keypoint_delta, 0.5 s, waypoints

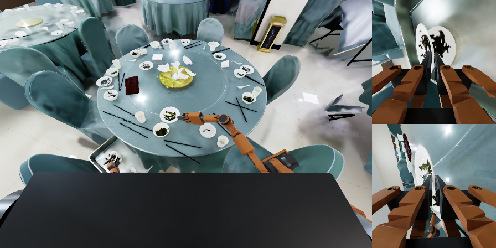R -42 723 512, -76 52 38, 47 85 -22, 4. L -584 1039 284, -52 72 46, 53 69 -49, 5. Base. Camera 823, 1 84 54, 100 -1 0

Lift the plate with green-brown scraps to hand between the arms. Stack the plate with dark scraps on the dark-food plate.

R499499500502505500498497502 L499524500499499501504506496 B500500500
